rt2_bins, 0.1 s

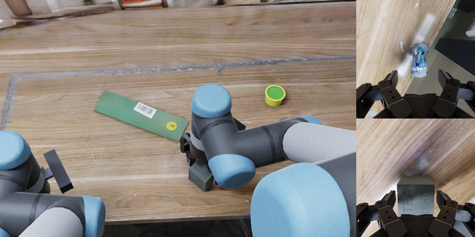R 398 -31 42, 0 0 -100, -71 -70 0, 69. L 307 341 55, 1 0 -100, -89 -45 -1, 68. Camera -104 66 1009, 56 -4 -82, -7 -100 0

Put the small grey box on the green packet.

0 128 128 128 128 128 128 172 128 127 123 128 129 128 87
